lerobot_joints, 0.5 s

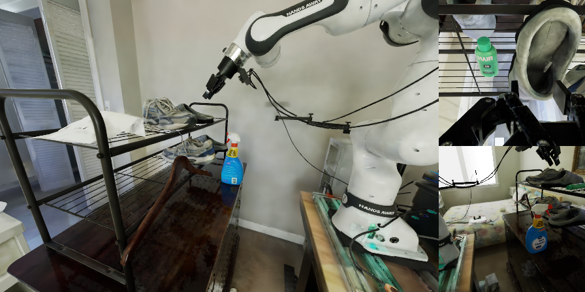R joints 4 -15 -8 -125 5 147 -12, 622 -37 438, 61 5 -79, -8 100 1, 44. Camera 324 576 405, 34 -90 -28, -93 -36 4
{"j1.pos": 4.0, "j2.pos": -15.0, "j3.pos": -7.7, "j4.pos": -124.5, "j5.pos": 5.1, "j6.pos": 147.4, "j7.pos": -11.8, "grip.pos": 49}

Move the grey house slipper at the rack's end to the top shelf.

{"j1.pos": 3.7, "j2.pos": -15.0, "j3.pos": -7.6, "j4.pos": -124.3, "j5.pos": 3.9, "j6.pos": 146.7, "j7.pos": -10.2, "grip.pos": 49}
